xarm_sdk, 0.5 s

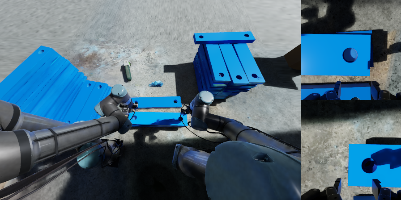R 322 -240 192, 0 0 -100, -7 100 0, 56. L 327 207 199, 0 -1 -100, -8 100 -1, 55. Camera 84 -10 968, 40 9 -91, 10 -99 -5
right.set_servo_cartesian([322.3, -240.2, 192.2, 180.0, 0.0, -175.8])
right.set_gripper_position(547)
left.set_servo_cartesian([326.5, 206.9, 198.5, -179.6, 0.0, -175.6])
left.set_gripper_position(537)

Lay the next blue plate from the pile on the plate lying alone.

right.set_gripper_position(545)
left.set_servo_cartesian([292.4, 230.3, 191.9, -179.7, 0.0, -176.5])
left.set_gripper_position(539)
